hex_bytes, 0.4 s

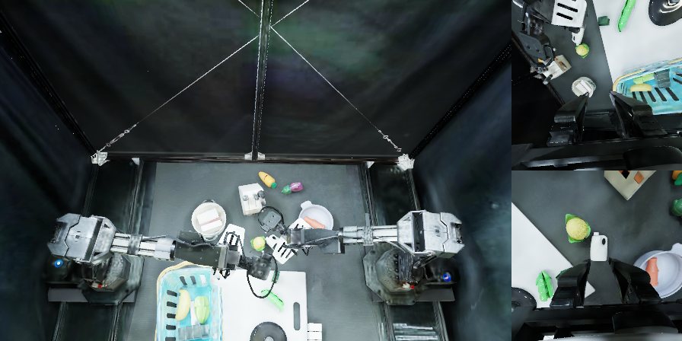R 133 1146 302, -22 96 19, 61 -1 79, 36. L -37 972 229, 6 97 24, -30 25 -92, 38. Camera 1210, 4 89 45, 100 -4 0

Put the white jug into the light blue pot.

7FC7FF8008008008005EF80080080080080080054F
